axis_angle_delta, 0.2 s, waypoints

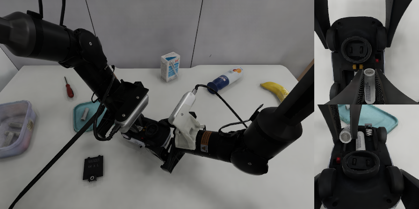R 244 -25 68, 46 74 -49, 87 -48 8, 80. L 254 32 99, -13 -40 -91, -87 48 -8, 13. Camera 3 -15 465, 66 -2 -75, -2 -100 1

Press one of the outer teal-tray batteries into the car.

right position: 0.0 0.0 0.0; rotation: -0.22 -0.81 0.54 0.1; gripper: 3.8
left position: 0.0 -0.1 -0.9; rotation: -0.30 0.90 -0.31 1.6; gripper: 0.0
